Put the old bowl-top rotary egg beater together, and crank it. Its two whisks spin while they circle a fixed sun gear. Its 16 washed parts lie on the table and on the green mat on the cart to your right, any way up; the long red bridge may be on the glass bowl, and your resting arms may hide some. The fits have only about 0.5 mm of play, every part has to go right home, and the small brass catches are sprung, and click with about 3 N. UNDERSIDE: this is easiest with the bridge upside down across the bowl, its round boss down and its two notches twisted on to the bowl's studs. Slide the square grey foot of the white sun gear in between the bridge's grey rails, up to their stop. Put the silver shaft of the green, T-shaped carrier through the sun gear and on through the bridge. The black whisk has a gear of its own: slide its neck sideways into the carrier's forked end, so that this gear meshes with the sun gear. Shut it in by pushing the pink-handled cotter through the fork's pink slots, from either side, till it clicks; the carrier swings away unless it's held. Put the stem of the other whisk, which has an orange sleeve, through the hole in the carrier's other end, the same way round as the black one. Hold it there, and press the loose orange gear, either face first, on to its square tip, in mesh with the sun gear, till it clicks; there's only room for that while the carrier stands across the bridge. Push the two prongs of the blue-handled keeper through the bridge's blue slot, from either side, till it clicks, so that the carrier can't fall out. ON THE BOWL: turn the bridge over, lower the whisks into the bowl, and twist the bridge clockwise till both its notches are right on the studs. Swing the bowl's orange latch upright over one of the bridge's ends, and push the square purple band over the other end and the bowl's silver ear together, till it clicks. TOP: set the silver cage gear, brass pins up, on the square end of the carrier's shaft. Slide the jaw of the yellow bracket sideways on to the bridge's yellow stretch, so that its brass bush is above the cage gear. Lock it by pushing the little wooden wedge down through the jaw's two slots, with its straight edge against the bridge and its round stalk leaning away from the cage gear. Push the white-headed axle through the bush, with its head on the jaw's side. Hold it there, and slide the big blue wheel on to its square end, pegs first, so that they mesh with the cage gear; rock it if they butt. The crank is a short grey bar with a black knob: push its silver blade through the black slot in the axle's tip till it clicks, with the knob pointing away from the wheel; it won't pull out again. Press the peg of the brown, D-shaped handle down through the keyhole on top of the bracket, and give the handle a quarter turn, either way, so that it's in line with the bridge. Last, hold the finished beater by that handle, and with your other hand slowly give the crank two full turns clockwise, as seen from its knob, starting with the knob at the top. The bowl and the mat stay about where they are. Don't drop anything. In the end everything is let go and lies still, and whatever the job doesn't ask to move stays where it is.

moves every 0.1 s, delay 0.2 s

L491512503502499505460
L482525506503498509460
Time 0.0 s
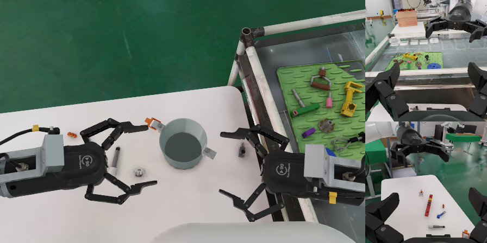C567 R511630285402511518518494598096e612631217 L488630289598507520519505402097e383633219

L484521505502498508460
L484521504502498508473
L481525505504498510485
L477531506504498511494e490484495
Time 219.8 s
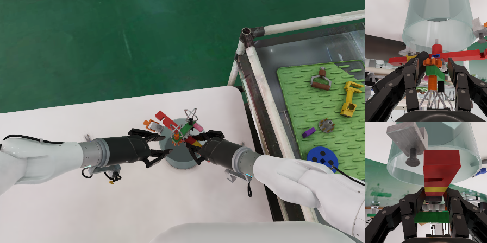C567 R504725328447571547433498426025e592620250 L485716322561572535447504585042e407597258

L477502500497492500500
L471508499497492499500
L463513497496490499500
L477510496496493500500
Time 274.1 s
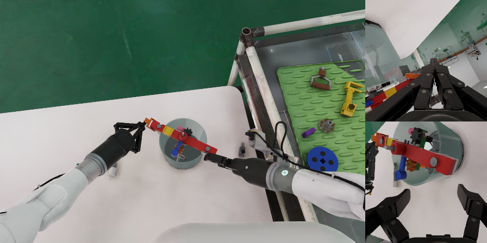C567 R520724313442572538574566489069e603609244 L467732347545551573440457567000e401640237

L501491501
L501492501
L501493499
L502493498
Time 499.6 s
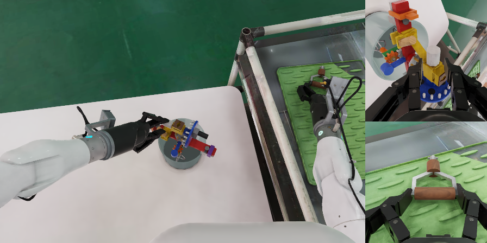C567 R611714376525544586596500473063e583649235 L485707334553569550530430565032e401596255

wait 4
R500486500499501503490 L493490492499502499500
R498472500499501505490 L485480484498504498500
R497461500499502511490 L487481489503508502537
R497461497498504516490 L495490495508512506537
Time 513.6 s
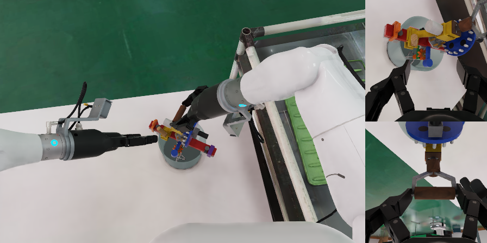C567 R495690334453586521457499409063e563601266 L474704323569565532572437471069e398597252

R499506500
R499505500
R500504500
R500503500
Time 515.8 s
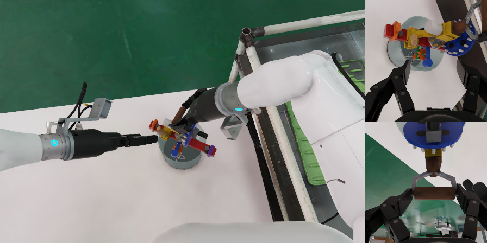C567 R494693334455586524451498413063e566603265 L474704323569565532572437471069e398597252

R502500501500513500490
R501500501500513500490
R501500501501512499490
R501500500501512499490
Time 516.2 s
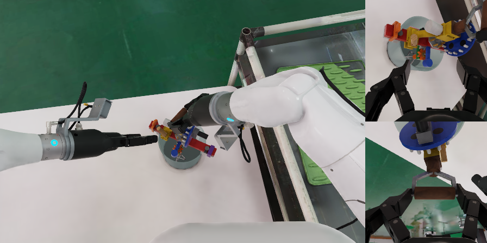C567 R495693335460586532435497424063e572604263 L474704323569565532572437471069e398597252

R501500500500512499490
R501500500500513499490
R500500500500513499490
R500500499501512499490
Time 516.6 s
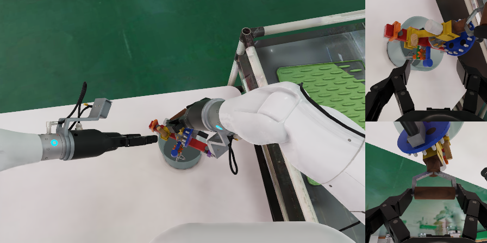C567 R495693335467586539421497439063e571603264 L474704323569565532572437471069e398597252

R500500499500512499490
R499501499500512499490
R499500499500513499490
R499500498500512499490
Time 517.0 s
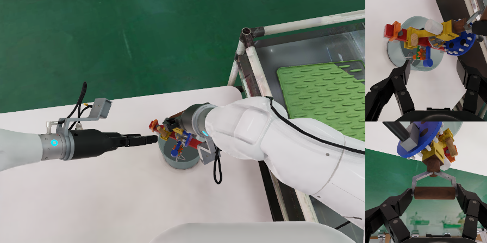C567 R495693335475586545410497456063e567602265 L474704323569565532572437471069e398597252

R499501498500506499490
R499501498
hold
hold
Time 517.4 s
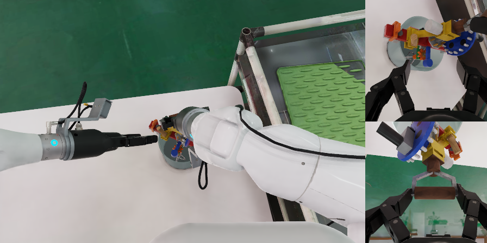C567 R495693335482586548405498469063e562602266 L474704323569565532572437471069e398597252

hold
R500500499500500500514
R500500499500500500513
R500500499500500500511
hold
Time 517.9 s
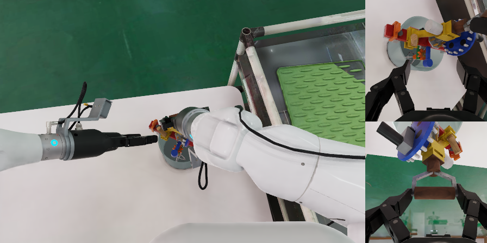C567 R495693335482586548405498468068e562602266 L474704323569565532572437471069e398597252

hold
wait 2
R501494497
R502488494
R503484493499500500500
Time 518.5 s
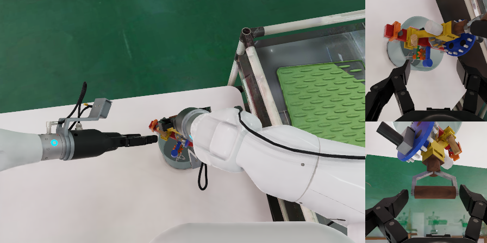C567 R495693335482586548405498468074e562601266 L474704323569565532572437471069e398597252

R503483493
R502488496
R500495499
hold
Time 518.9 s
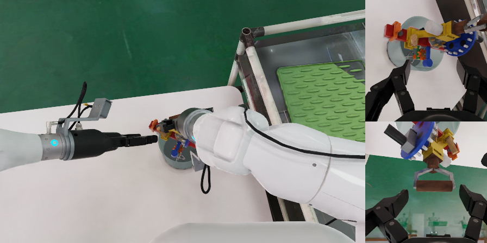C567 R496688332482587547405498468074e563598266 L474704323569565532572437471069e398597252

hold
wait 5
R503487493498500499500 L502497500495495496467
R505475486496500498500 L504494500490490492467
R506477489497493499460 L504493500488488490476
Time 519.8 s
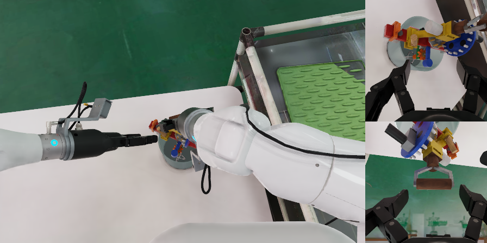C567 R497687331483587546405498468074e564597266 L474703323569565532572436473064e398597252

R507488491498485500460 L502495499487488490493
R517499494499484501462e537498490 L501495500487489490500
R520503496499485502481e540502487 L502495500488489489500
R525510496500485502492 L503495500488489489500
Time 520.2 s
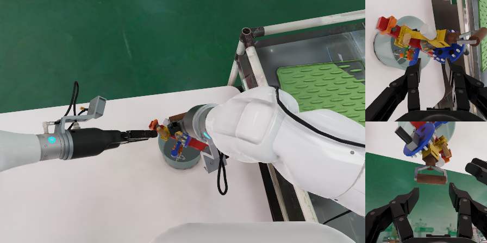C567 R500680326476589539413498452034e571592264 L476699324573559534563423499036e398598252

R527514496501485503500 L503494500487489489500
R529519495502485503500 L502493503487489490500
R528521496502486503500 L502494502487490490500
R526523497502486502500 L502495501488490489500
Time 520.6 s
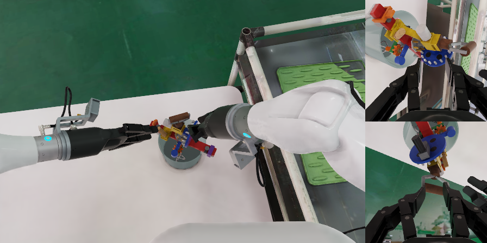C567 R508683324466588534426498433027e584596259 L478697324576554535551416519036e397601252

R522522498501486503500 L502496501488490489500
R516521500501485503500 L502495501487490489500
R511521501501485503500 L502493504487490489500
R500521501500489503500 L502493504487490489500
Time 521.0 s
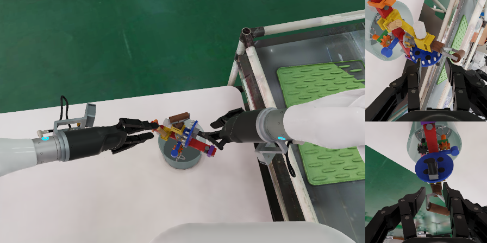C567 R517691323456585528444499417027e593604253 L479694325579549537533415540036e397604251

R491521501499493502500 L502494504488490489500
R490512499499496501500 L502494504488490489500
R495505498 L501495504487490488500
R498501498 L501494504487490488500
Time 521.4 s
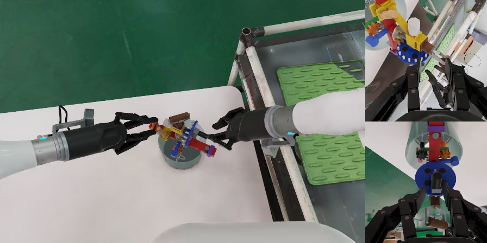C567 R517699325450584522457499410027e590609254 L479691328581542541510421560036e397607250

R499502499 L500495504487491488500
R499502499 L500494505487491488500
R499502499 L501496505488491489500
L502494505488491488500
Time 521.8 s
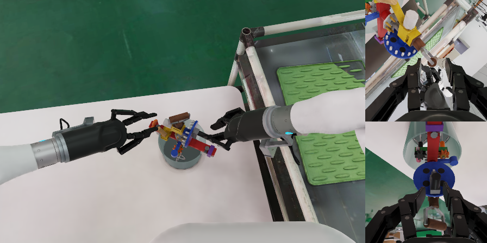C567 R517699325450584522457498410027e589609255 L480689329582537545491432573036e397610250

L500497506487491488500
L499497506487491488500
L500495507487491487500
L500496506487491487500
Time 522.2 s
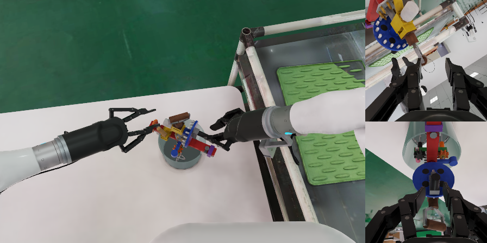C567 R517699325450584522458498409027e589609255 L480686332581531549471449581036e397613249

L500497506488492488500
L500497507487492487500
L499498507487492487500
L500498507488492487500
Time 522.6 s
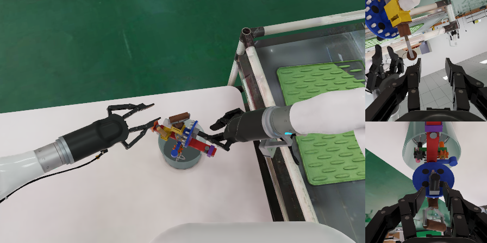C567 R517699324450584522458498409027e589609255 L480684335580525555451474583036e397616248

L500497508488492487500
L501498507487492487500
L500499508487492487500e498509495
L499501509487492487500e499511494
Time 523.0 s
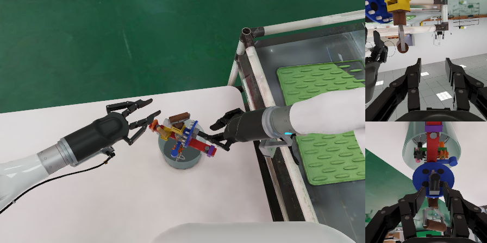C567 R517699324450584522458498409027e589609255 L480682338578520559440495580036e397619247

L496502509488492487500
L497501509488492487500
L499501508488492487500
L499501509488492486500
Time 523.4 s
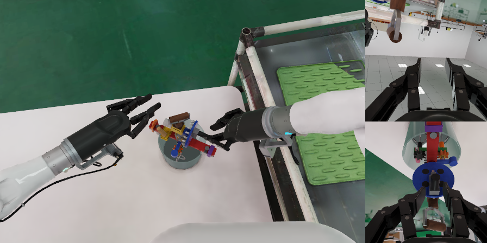C567 R517699324450584522458498409027e589609255 L479682342575516565434521572036e397622246

L498503509487493486500
L498503509488493486500
L498501510488492486500
L499503509488492486500
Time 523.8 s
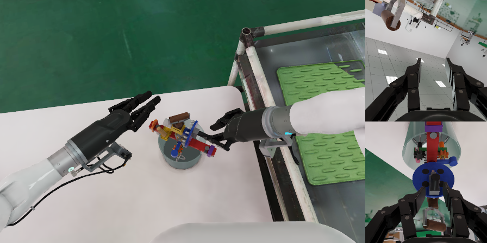C567 R517699324450584522458498409027e589609255 L479681346571512570433546559036e398625245

L499503509488493486500
L498504510488493486500
L498504510488493486500
L498504509488493485500
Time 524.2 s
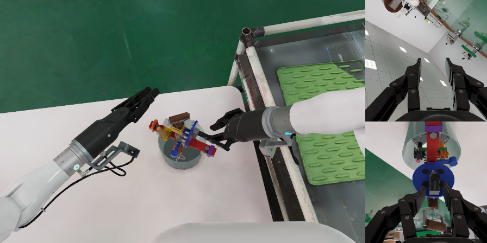C567 R517699324450584522458498409027e589609255 L478681351565510575440567543036e399627245

L498505509488493486500
L499505509488492486500
L499505510488492485500
L499505509488493485500
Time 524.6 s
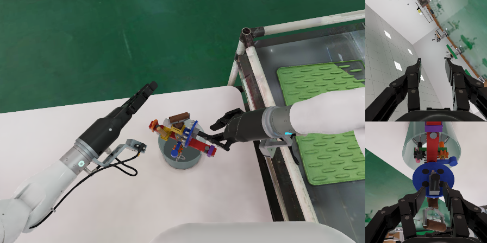C567 R517699324450584522458498409027e589609255 L477682355559510580452584526036e400629245

L498506509489493486500
L499504505493495491500e501506497
L500505504494496492500
L498506505493496491500
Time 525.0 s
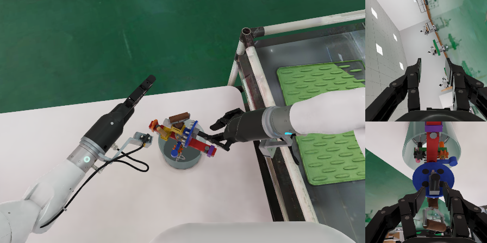C567 R517699324450584522458498409027e589609255 L476682359553510584468594509036e402630245

L498505506493495491500
L499504505493495491500
L500505505492495489500
L499506505492495490500
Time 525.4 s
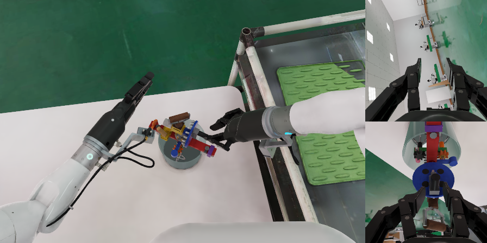C567 R517699324450584522458498409027e589609255 L475683362548511587481598498036e402631245

L500505502495497494500
L501503499
L501503499
L501503499
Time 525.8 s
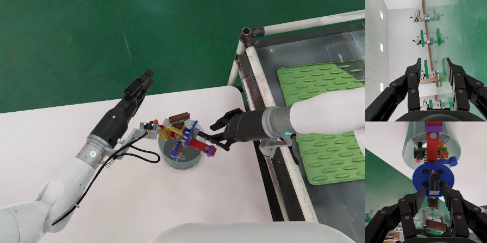C567 R517699324450584522458498409027e589609255 L475684363546512588490599492036e403632245

L500503499
L499503499
L499502499
hold
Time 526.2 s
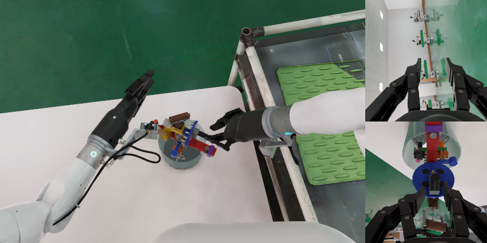C567 R517699324450584522458498409027e589609255 L475684363546512588491599491036e403632245

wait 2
L499502504496497494500
L499503508491494488500
L501503509490493485500
L501502509490493485500
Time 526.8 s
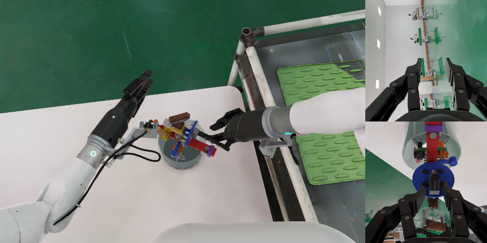C567 R517699324450584522458498409027e589609255 L474685364543513589496599487036e403632245

L500501510490492485500
L501503509489492485500
L502499510490492485500
L501498510491492485500
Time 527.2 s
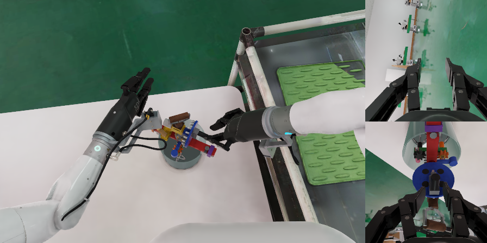C567 R517699324450584522458498409027e589609255 L473688367537518591520594473036e405633246

L501499509491492485500
L501499509491492485500
L502498509491491485500
L502498508491491485500
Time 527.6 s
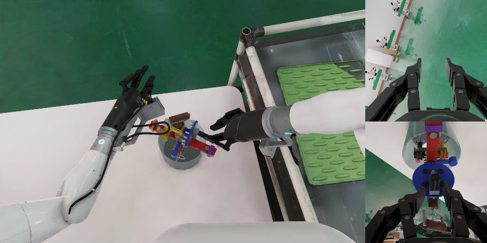C567 R517699324450584522458498409027e589609255 L472690371529525592545582464036e408632248

L502498507491491485500e506497505
L500497508491491485500
L501497507491491485500
L502497506491491485500
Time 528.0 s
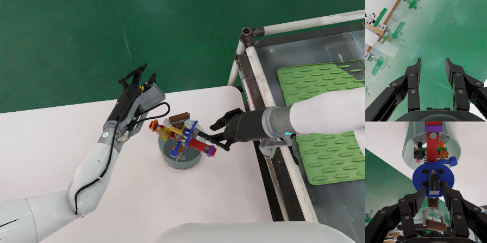C567 R517699324450584522458498409027e589609255 L472691373523532592566565461036e410631250

L502496505491490485500
L502496505491490486500
L502496503491490486500
L502496502491490486500
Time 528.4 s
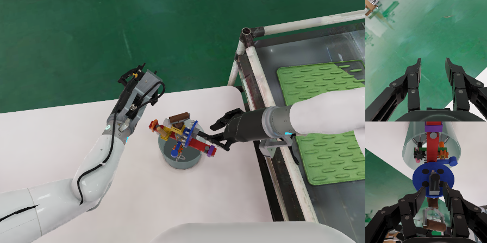C567 R517699324450584522458498409027e589609255 L472692374519539590580547463036e413628253

L502496501491490486500
L502495501491490486500
L502495499491489486500
L502494498492489486500e507494505
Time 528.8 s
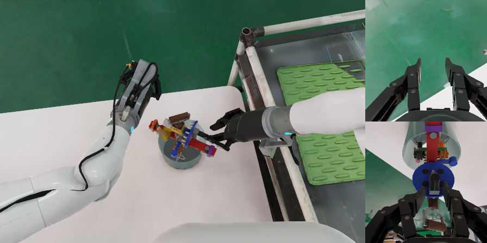C567 R517699324450584522458498409027e589609255 L473692374515547587592525471036e416624256

L503494497492489486500e506494504
L502495496491489487500
L502494494491489487500
L502493494492489486500
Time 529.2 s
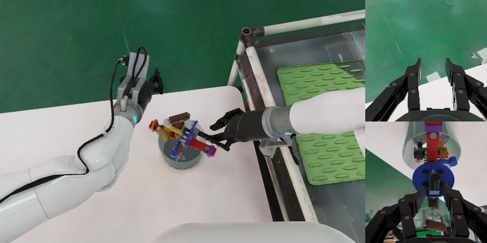C567 R517699324450584522458498409027e589609255 L473692373512555583599502485036e418621258

L501494492492489487500
L503493490491489487500
L504491489491489487500
L503491489492488487500
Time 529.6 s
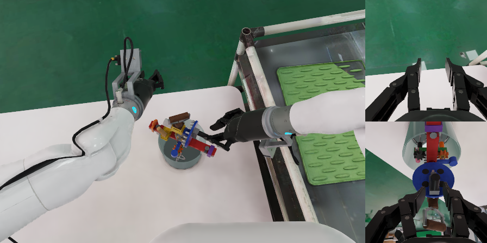C567 R517699324450584522458498409027e589609255 L474691369510563577598482502036e420618260

L502492488492488488500
L504492487492488488500
L505491486492488487500
L504492485492488488500
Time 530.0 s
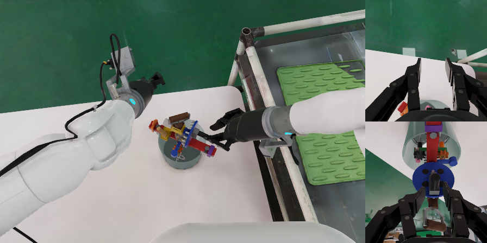C567 R517699324450584522458498409027e589609255 L475689364510570571591465521036e421614262

L503492485492488488500
L505491485492488488500
L505491484492488488500
L506491484492487489500
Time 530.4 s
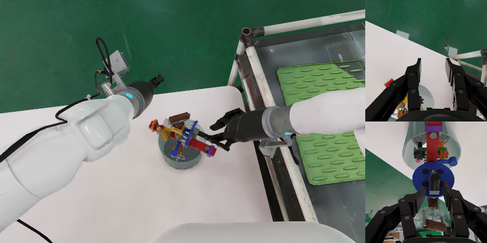C567 R517699324450584522458498409027e589609255 L477687357512576564578453541036e422612263

L506492483492487489500e501485503
L508491483492488489500e499483503
L505492483492487490500
L505493483492486490500
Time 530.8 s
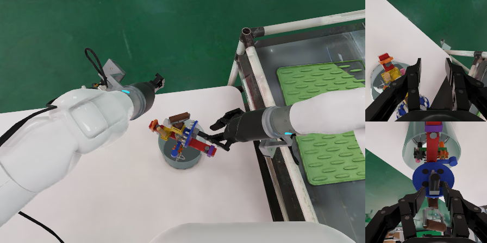C567 R517699324450584522458498409027e589609255 L480684350514581557559447560036e423608264

L509493483493487489500
L509493483493487489500e498485501
L509494483493486490500e499481501
L509494485494486491500
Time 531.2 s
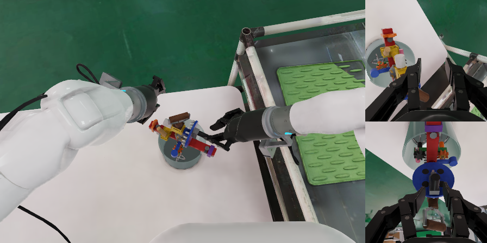C567 R517699324450584522458498409027e589609255 L483682343517584551536447576036e424605264

L512496485494486492500
L513498484493486492500
L514498486494485491500e505485502
L511499488495485492500e502482501
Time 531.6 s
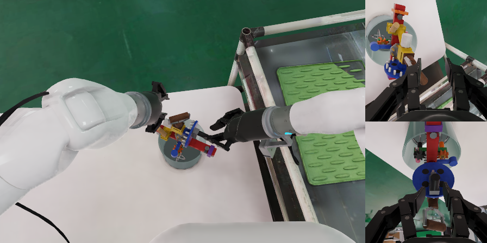C567 R517699324450584522458498409027e589609255 L487682337518587546511451587036e424601265

L507498493498492496500
L506499495498492497500
L507500495497489496500
L506500495497491496500e505487501
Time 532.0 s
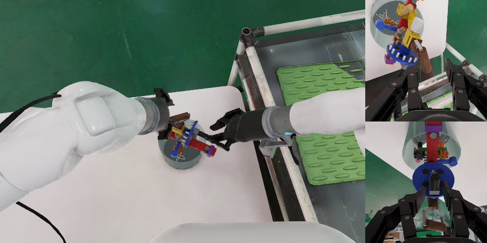C567 R517699324450584522458498409027e589609255 L491682332519588544489457590036e426597265

L504502498499494497500e500487500
L502503502501496498500
L502504503501497499500
L502505503500497499500
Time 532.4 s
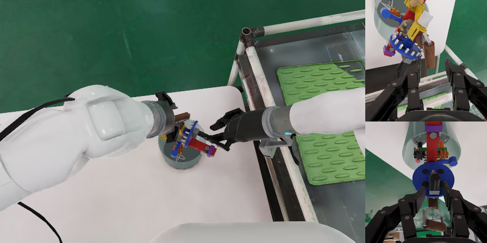C567 R517699324450584522458498409027e589609255 L494683331519588544476461589036e427595266

L502507500500497499500
L501504500
L500502499e500494500
Le500493500
